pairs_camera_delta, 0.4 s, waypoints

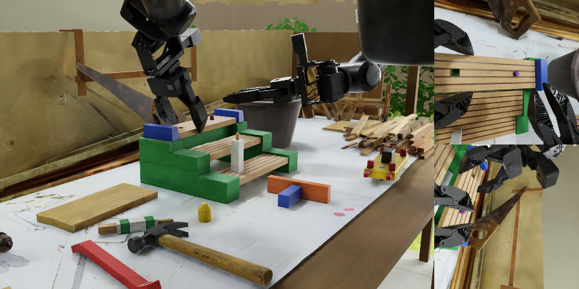R 30 -117 1239, -95 12 27, 24 -23 94, 23. L -69 -36 1173, 27 77 58, 81 14 -56, 70. Camera 351, 0 -97 -23

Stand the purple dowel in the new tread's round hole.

R: position x=+37 y=-44 z=+34 rotation rx=-1.0 ry=-18.1 rz=-20.7 grip=+1 | L: position x=+0 y=+0 z=+0 grip=-15
